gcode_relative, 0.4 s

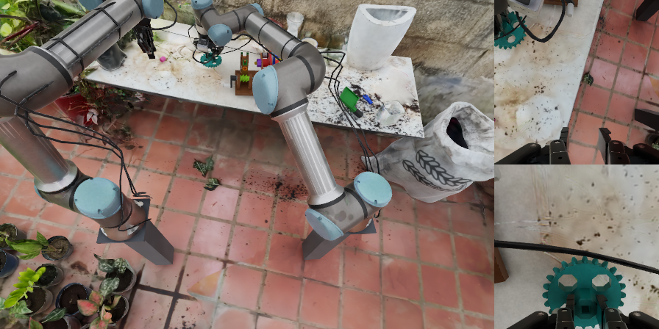R 727 106 85, 25 -1 -97, 23 97 5, 27. L 538 302 254, -4 -7 -100, -100 -5 4, 37. Camera -341 3 944, 49 -4 -87, -4 -100 2

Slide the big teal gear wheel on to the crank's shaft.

T1 G91 G1 X-57.1 Y-31.5 Z65.9 A0.0 B0.2 C0.0 S0.4
